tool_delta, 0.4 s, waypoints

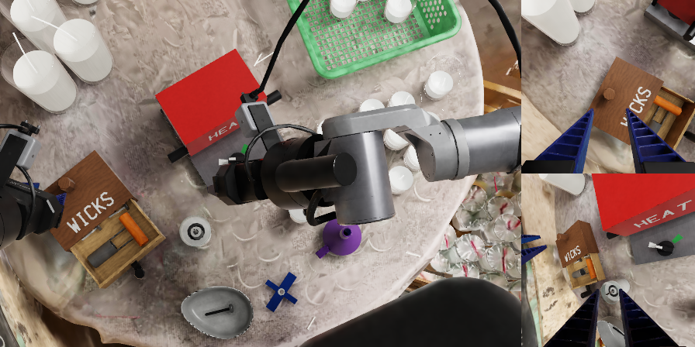R -61 892 161, -62 78 12, 77 57 27, 28. L -324 919 159, 16 90 42, 94 0 -35, 44. Camera 1044, 0 98 20, 100 0 0

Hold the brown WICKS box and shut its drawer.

R473473514514504449510 L500500500500500500501
